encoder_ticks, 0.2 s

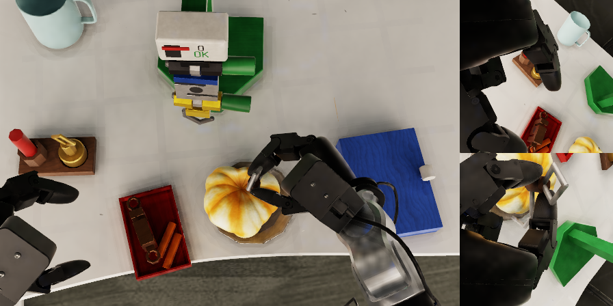R joints 5 -3 15 -10 -25 25 7, 267 -16 90, 7 87 -50, 100 -8 -1, 14, tips 4 73 129, 3 95 124, -44 44 62. L joints 23 58 11 -30 -20 25 -8, 226 193 181, 5 -70 -71, -100 -8 0, 62, tips 12 -44 133, 11 -116 136, -33 -36 59. Camera 65 55 777, 34 -6 -94, -18 -98 0
2102,2012,2221,1938,1766,2336,2124,14,4,73,129,3,95,124,-44,44,62,2315,2704,2176,1710,1825,2334,1955,62,12,-44,133,11,-116,136,-33,-36,59

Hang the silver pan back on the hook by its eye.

2079,2012,2229,1829,1740,2456,2184,0,4,73,129,3,95,124,-44,44,62,2315,2704,2176,1710,1825,2334,1955,59,12,-43,133,11,-117,136,-33,-36,59
